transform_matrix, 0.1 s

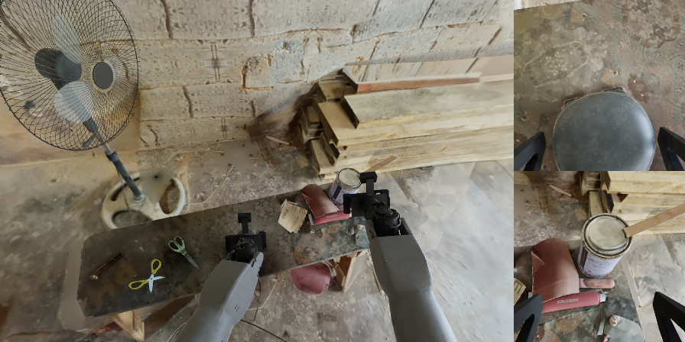R 607 -284 254, 79 -8 -60, 2 -99 16, 89. L 511 99 106, 57 5 -82, 9 -100 0, 89. Base. Camera 161 61 978, 60 0 -80, 0 -100 0
right matrix: 0.608 0.020 0.794 0.607 0.138 -0.987 -0.081 -0.284 0.782 0.159 -0.602 0.254; gripper: 0.089
left matrix: 0.820 0.087 0.566 0.511 0.072 -0.996 0.049 0.099 0.568 0.001 -0.823 0.106; gripper: 0.089
base: 0.000 0.000 0.000

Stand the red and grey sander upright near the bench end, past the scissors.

left matrix: 0.818 0.087 0.569 0.517 0.070 -0.996 0.051 0.100 0.571 -0.002 -0.821 0.104; gripper: 0.087
